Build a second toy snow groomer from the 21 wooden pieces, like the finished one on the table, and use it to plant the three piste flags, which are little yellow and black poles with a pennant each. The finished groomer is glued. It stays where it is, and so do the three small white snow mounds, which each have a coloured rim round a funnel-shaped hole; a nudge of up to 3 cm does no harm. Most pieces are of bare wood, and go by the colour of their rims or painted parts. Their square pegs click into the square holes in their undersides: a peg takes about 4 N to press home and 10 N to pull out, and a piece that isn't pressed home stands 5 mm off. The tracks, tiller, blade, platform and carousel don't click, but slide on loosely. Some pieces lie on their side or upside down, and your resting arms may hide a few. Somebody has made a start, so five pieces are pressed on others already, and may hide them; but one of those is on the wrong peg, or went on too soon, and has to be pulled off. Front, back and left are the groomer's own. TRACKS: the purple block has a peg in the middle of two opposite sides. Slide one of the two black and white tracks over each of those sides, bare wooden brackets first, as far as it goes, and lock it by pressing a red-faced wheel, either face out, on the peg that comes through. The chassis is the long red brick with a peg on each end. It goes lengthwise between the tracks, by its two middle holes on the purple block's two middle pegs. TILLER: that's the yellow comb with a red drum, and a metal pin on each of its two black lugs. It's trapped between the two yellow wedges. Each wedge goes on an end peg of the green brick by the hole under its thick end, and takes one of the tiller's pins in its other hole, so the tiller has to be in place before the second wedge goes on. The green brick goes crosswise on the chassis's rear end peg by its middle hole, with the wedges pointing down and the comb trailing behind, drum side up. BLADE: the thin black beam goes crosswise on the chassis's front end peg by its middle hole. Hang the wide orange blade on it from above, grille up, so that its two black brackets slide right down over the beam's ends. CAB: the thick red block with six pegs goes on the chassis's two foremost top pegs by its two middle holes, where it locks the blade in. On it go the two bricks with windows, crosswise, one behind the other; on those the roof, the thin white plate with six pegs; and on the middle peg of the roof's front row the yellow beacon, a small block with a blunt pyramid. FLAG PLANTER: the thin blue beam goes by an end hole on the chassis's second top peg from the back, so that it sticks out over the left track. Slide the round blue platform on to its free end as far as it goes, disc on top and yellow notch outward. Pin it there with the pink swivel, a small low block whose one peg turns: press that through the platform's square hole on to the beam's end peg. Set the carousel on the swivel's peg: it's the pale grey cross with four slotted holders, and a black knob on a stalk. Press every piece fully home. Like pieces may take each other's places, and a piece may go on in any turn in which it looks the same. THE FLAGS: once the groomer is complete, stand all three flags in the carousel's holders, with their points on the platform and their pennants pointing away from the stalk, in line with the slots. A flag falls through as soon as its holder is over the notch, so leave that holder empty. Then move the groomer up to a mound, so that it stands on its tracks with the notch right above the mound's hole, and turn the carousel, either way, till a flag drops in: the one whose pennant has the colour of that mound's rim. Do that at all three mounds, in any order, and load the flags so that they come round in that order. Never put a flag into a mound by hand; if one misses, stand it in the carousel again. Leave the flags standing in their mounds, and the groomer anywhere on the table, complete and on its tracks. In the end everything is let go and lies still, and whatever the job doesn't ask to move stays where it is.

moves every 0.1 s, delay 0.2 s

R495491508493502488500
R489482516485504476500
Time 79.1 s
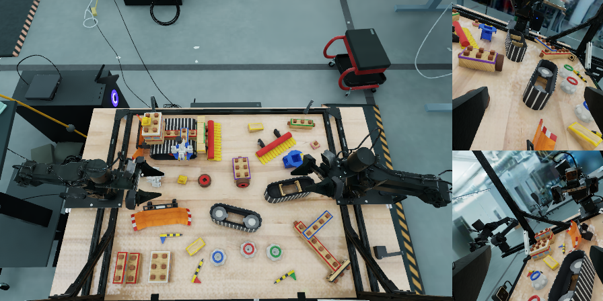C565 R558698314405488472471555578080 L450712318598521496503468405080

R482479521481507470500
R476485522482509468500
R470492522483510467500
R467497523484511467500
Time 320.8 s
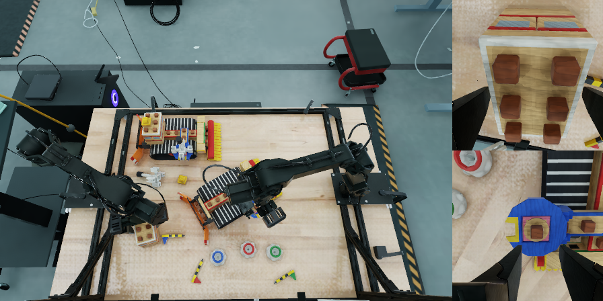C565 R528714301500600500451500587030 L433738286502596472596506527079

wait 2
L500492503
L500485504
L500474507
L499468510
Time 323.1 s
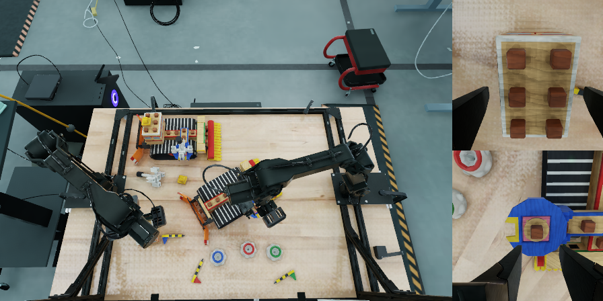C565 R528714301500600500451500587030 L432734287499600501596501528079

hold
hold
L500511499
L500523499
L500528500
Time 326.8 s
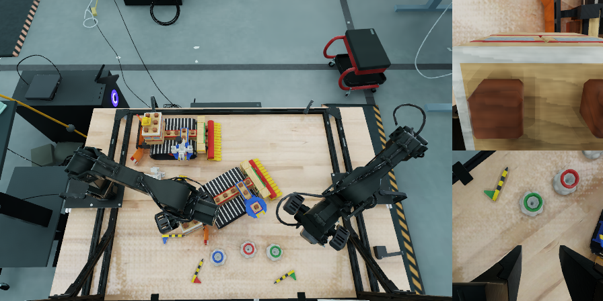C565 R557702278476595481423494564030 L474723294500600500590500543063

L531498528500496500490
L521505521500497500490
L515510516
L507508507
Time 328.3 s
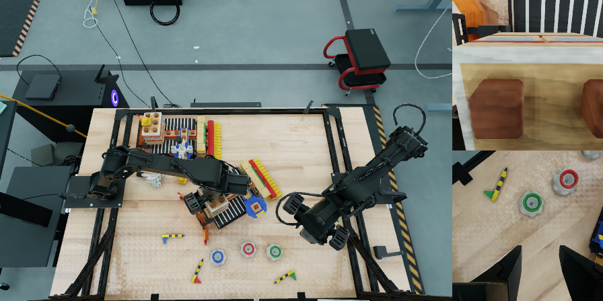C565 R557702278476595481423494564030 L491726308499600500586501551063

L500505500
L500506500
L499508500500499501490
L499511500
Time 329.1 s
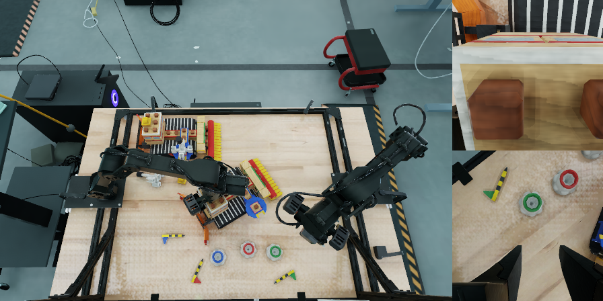C565 R557702278476595481423494564030 L491728308500600500586500551063

L500500500
L499502499
L499503500
L499503500
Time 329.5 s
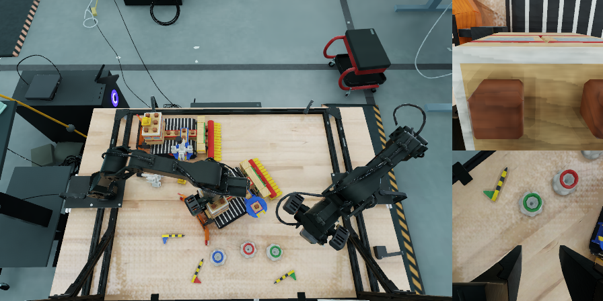C565 R557702278476595481423494564030 L491730308500600500586500551063

L499503500
L499502500
L499502500
hold
L498506500500500502490
L496509501500501504490
L495510501500501504490
L494512501501500504490
L493514501501500505490
L492516501500501505490
L494512501500501504490
L494510501500500504490
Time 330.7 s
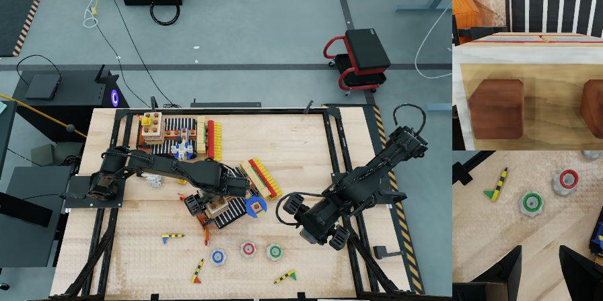C565 R557702278476595481423494564030 L491730308501600501586499551063

L496503500500500502490
L498497500500500501490
L499492500500500500490
L500490500500500499490
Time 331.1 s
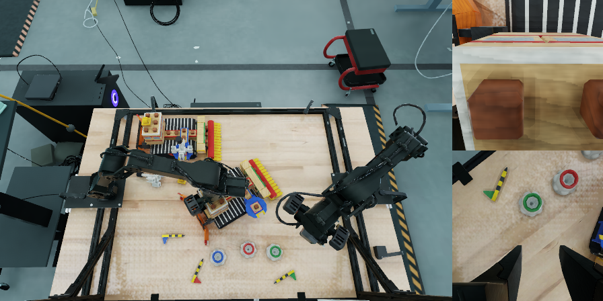C565 R557702278476595481423494564030 L491730308501600501586499551063

L499495500
L498498500
hold
hold
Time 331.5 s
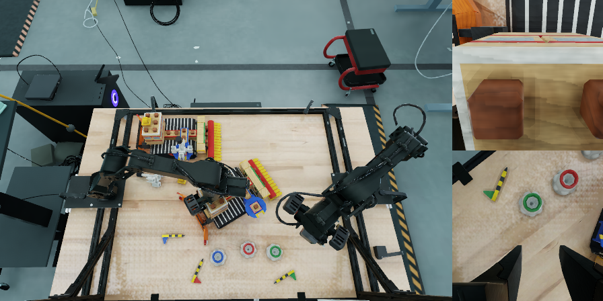C565 R557702278476595481423494564030 L491729308499600501586500551063

hold
hold
hold
hold
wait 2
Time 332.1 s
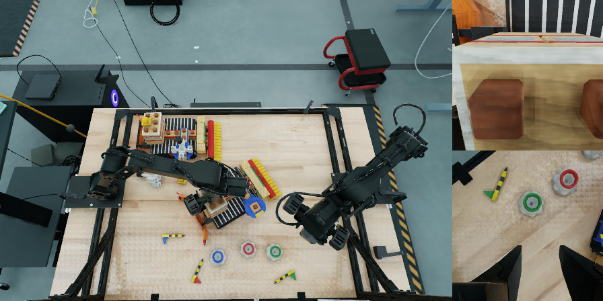C565 R557702278476595481423494564030 L490729308499600501586501551063

L501501500
L501503500
L500502500500500500517
L500501501500500500517
L500501501500500501515
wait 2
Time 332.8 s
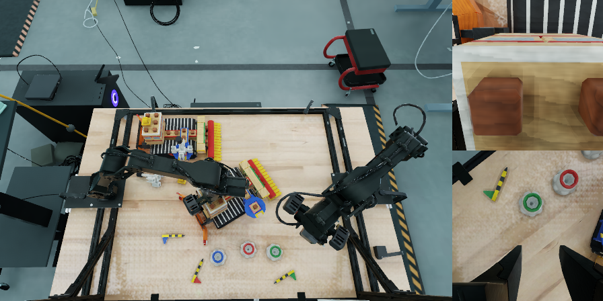C565 R557702278476595481423494564030 L490729308498600501586501551078

hold
hold
L500495499
L500489500
L500482500
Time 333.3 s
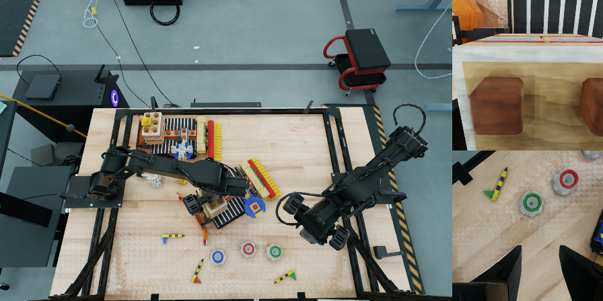C565 R557702278476595481423494564030 L490729308498600501586502551078

L501478500
L501472500
L500468500
L500479500
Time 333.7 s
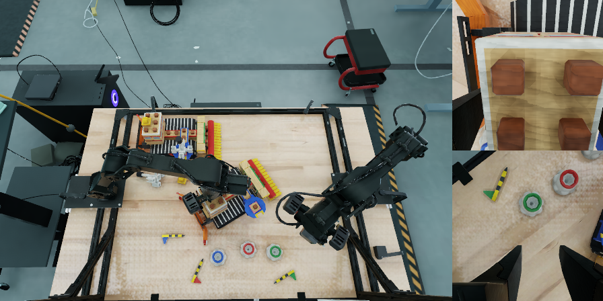C565 R557702278476595481423494564030 L490721308497600501586502551078

L500493500
hold
hold
hold
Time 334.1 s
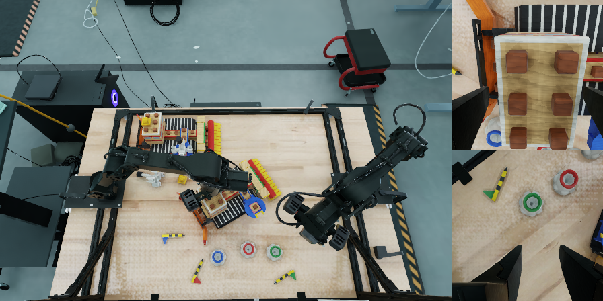C565 R557702278476595481423494564030 L490716308497600501586502551078

hold
L502495499499500498500
L504492500499501496500
L504490500499501496500
L504490499499501496500
L504490499499501497500
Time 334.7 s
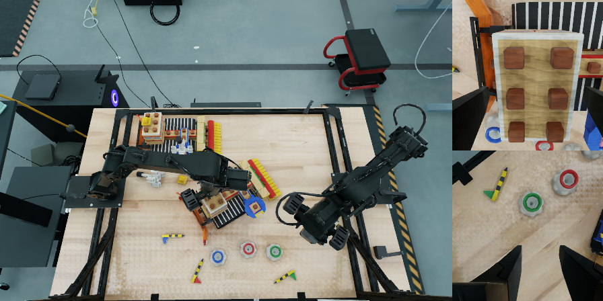C565 R557702278476595481423494564030 L491715308500600500587500550078

L503490499499501497500
L503489498499502496500
L503490498498503496500
L502490498498503496500
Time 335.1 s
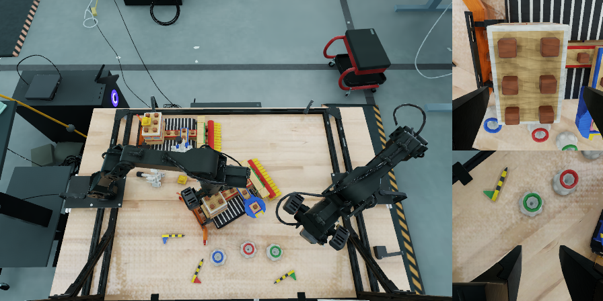C565 R557702278476595481423494564030 L492710308505600498587497549078

L502490498498504496500
L502489498498504496500
L502488498498505496500
L502483496496509495500
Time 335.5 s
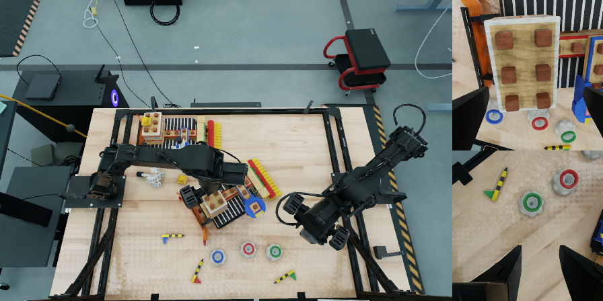C565 R557702278476595481423494564030 L493707307510599495590494544078

L501481494495513493500
L499474491493522489473
L497468489492530485473
L495469489494535483482
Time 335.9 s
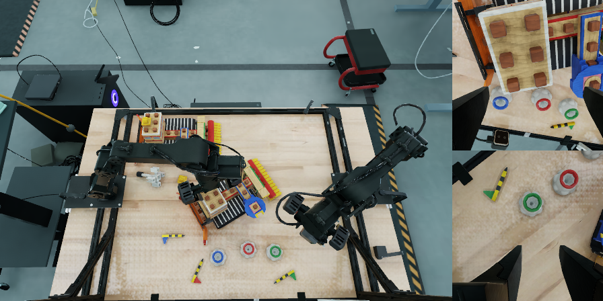C565 R557702278476595481423494564030 L494700305516598487594489532074

L494472491495535482500
L493476492497534481500
L493478494499534480500
L492481495501533478500
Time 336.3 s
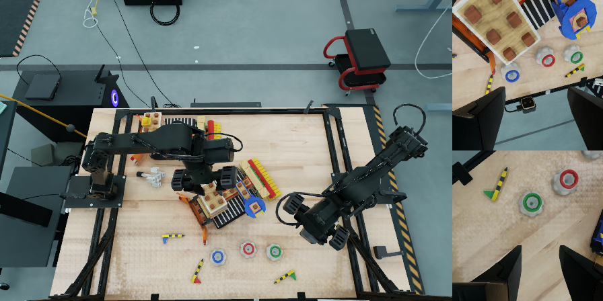C565 R557702278476595481423494564030 L492688301528589465592465484052

L492482496502532477500
L493485498504531476500
L492486499506530476500
L492489501508529474500
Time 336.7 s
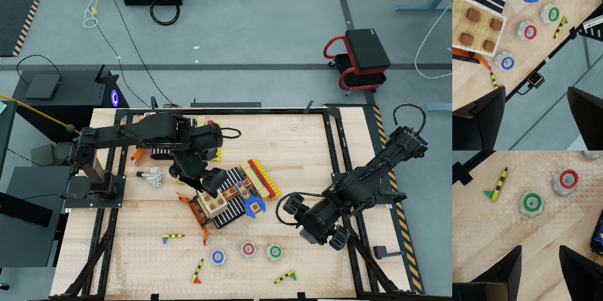C565 R557702278476595481423494564030 L489680299536580451561440447052

L493490502509528473500
L493493503510527473500
L493495504511527473500
L493498505513525473500
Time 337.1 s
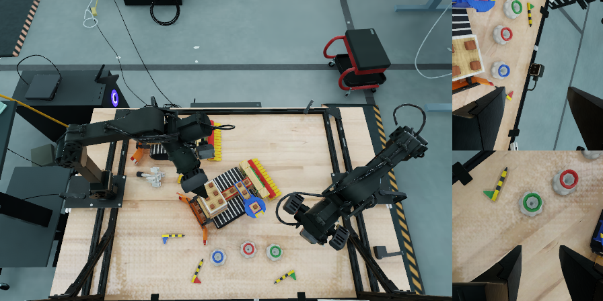C565 R557702278476595481423494564030 L486677300542572444518433428052

L494500506515525472500
L494504508517523473500
L495507509518523473500
L495511511519522474500
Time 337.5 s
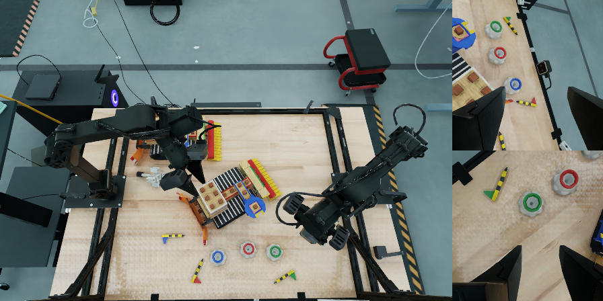C565 R557702278476595481423494564030 L484676303548564440461454420052

L495514511521522474500
L496519513523521476500
L496523514525520477500
L495530516527520480500
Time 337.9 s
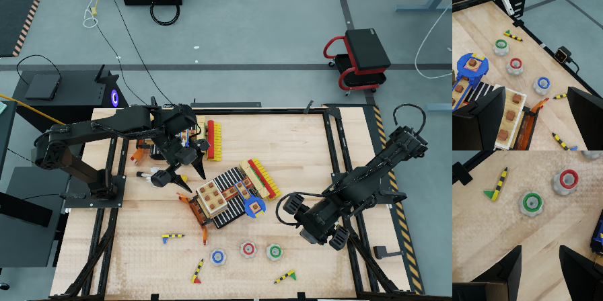C565 R557702278476595481423494564030 L482681306552562441431489429052

L495535518529520482500
L493543521532520488500
L491550522534519492500
L486556523534519499500
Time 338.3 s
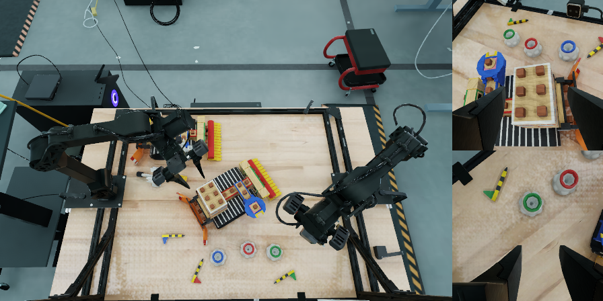C565 R557702278476595481423494564030 L480694313553568450416533456052

L483560524533517505500
L477559524532514513500
L473558523532512518500
L471548521530508520500
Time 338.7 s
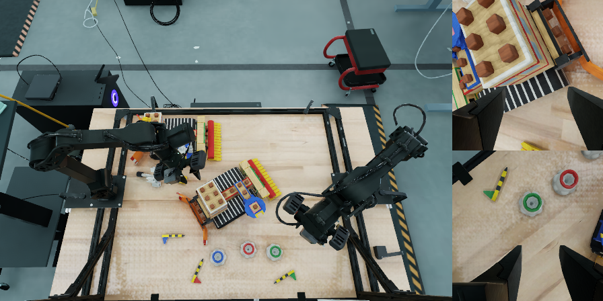C565 R557702278476595481423494564030 L474716322542586473410543498052

L470540520528505521500
L475527517526501518500
L478519514524500516500
L488509507514500508500
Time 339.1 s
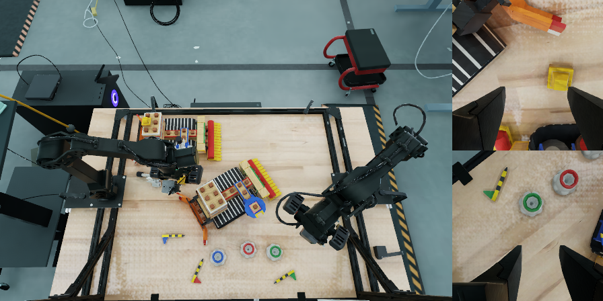C565 R557702278476595481423494564030 L462735331513598512403510522052

L496503503504500503500
hold
hold
hold
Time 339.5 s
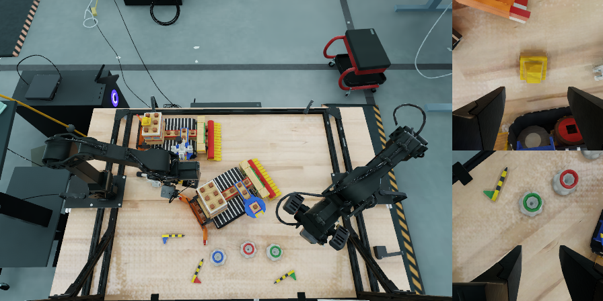C565 R557702278476595481423494564030 L459738333506597524402501522052

hold
L501510503501500500500
L502521507
L501526508
L501525507501500501500
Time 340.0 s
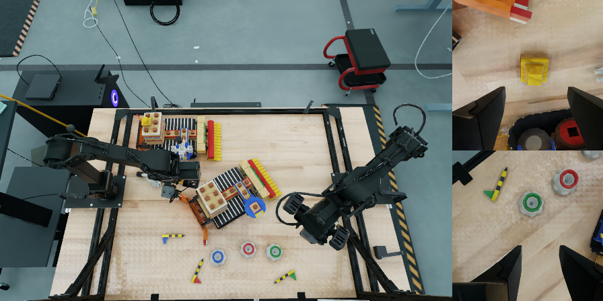C565 R557702278476595481423494564030 L459741334506597524402500522052

L501521506
L500518505
L500513504
L500510502
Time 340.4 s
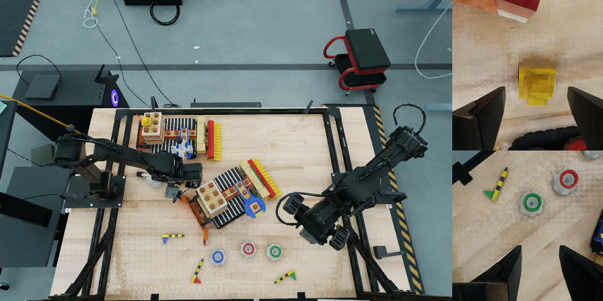C565 R557702278476595481423494564030 L460750336505597525402500522052

L500505501
hold
L500500500500500500460
L500500500500500500460
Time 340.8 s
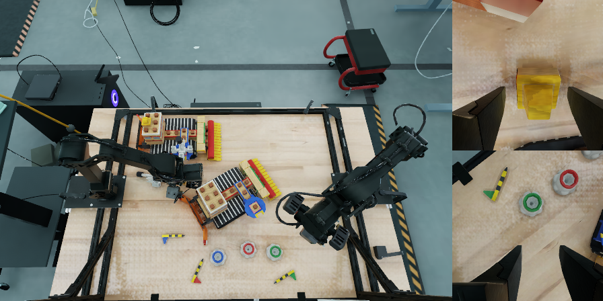C565 R557702278476595481423494564030 L460753337505597525402500522052

L500500500500500500461
L500500500500500500470
L500500500500500500470
L500500500500500500470
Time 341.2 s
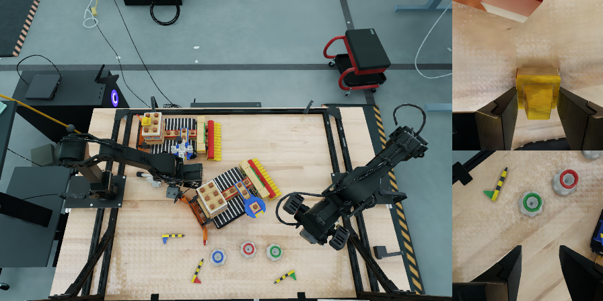C565 R557702278476595481423494564030 L460753337505597525402500522031

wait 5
L500493500
L500487500
L501478500
L500472500
L501461499500501499490
